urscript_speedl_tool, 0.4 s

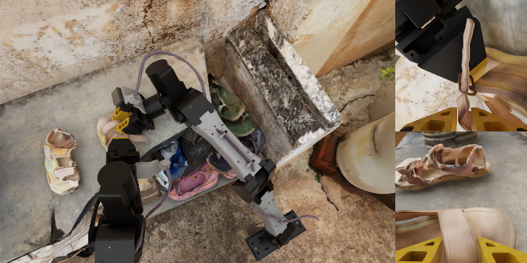R -223 615 258, -91 22 -35, -34 9 94, 22. L -200 579 191, -30 39 87, -25 85 -47, 9. Camera 650, -2 93 36, 100 2 0

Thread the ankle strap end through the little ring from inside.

speedl(in_tool([0.001, 0.001, 0.000, 0.00, 0.00, 0.00]), a=5) # right
rq_move(212) # right
speedl(in_tool([0.043, 0.002, -0.002, -0.02, -0.03, -1.11]), a=5) # left
rq_move(196) # left
